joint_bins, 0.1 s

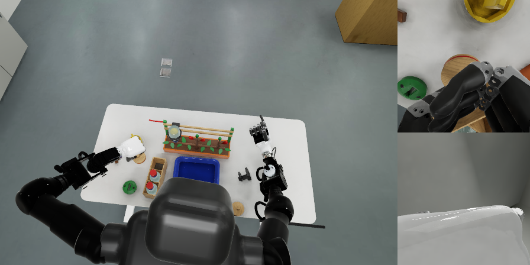R joints 39 -13 52 23 13 31 6, 586 -299 176, 63 16 76, 78 -9 -62, 93, tips -36 103 194, -26 217 186, -41 131 146, -61 134 136, -82 139 129. L joints -50 58 -9 -91 125 1 -6, 387 269 87, -13 -14 -98, 70 -72 1, 15, tips 52 115 185, 56 168 196, 56 125 144, 76 130 135, 97 134 126. Camera -5 -34 1180, 44 2 -90, 8 -100 2

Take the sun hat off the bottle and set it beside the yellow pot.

128 128 128 128 128 128 128 255 128 128 128 128 128 128 128 128 128 128 128 128 128 128 128 132 122 129 136 131 134 130 0 128 128 128 128 128 128 128 128 128 128 128 128 128 128 128
